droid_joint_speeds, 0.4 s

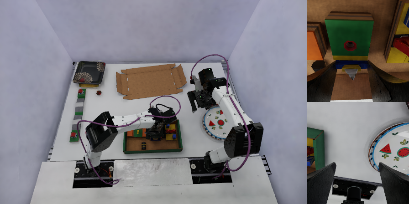R joints 8 85 75 -66 -2 -5, 272 -263 153, 24 7 -97, 23 -97 -1, 73. L joints -64 113 82 -55 -8 -62, 154 -22 35, 15 0 -99, -2 -100 0, 51. Camera -158 4 953, 51 -2 -86, -3 -100 1

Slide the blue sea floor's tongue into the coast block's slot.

[0.00, 0.00, 0.00, 0.00, 0.00, 0.00, 0.21, 0.00, 0.00, 0.00, 0.00, 0.00, 0.00, 0.88]
